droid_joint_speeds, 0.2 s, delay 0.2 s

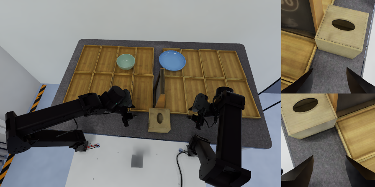R joints -19 55 51 -83 -31 -87, 150 -260 161, 21 47 -86, 93 -37 2, 44. L joints -58 66 51 -35 10 13, 148 19 165, 18 -63 -76, -96 -28 0, 45. Camera -135 -31 834, 50 3 -86, 4 -100 -1

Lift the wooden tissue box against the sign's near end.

[0.00, 0.01, 0.01, 0.00, 0.01, -0.01, 0.50, 0.00, 0.02, 0.01, 0.00, 0.00, 0.01, 0.50]
